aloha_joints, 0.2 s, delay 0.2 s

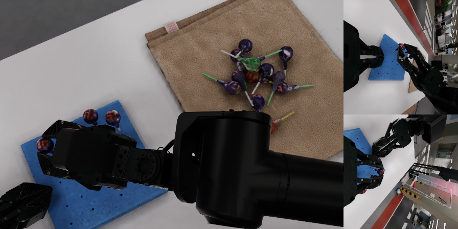R joints -35 -17 56 -99 -22 43 -6, 540 108 93, 66 56 -51, 73 -63 26, 25. L joints -20 41 -29 -86 11 16 -53, 491 146 27, 28 -73 -62, -94 -34 -3, 0. Camera 236 38 745, 36 -19 -91, -46 -89 0
[-0.345, 0.717, -0.498, -1.508, 0.193, 0.273, -0.918, 0.00, -0.603, -0.294, 0.972, -1.720, -0.383, 0.756, -0.101, 0.27]

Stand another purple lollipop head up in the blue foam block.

[-0.342, 0.719, -0.511, -1.495, 0.181, 0.293, -0.917, 0.00, -0.603, -0.292, 0.975, -1.721, -0.381, 0.754, -0.102, 0.00]
